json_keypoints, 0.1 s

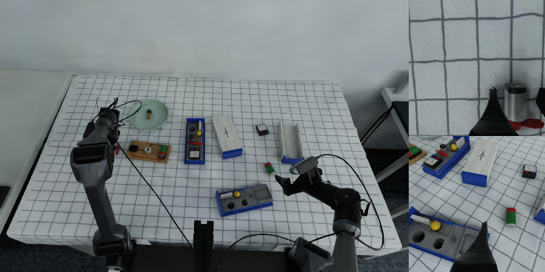R 238 -246 167, 65 44 -62, 55 -84 -1, 70. L 398 435 22, 0 26 -96, 100 -1 0, 47. Camera -133 21 928, 55 2 -83, 5 -100 1
{"right": {"points": [160.2, -298.6, 241.2, 213.7, -208.5, 167.5, 263.1, -283.7, 166.3]}, "left": {"points": [397.8, 403.2, 137.9, 431.4, 434.4, 22.1, 364.3, 435.3, 22.3]}}

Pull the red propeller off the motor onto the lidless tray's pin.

{"right": {"points": [160.4, -298.6, 241.4, 213.6, -208.3, 167.5, 263.3, -283.8, 166.4]}, "left": {"points": [395.9, 406.8, 134.1, 426.7, 438.1, 18.2, 365.3, 438.9, 18.4]}}
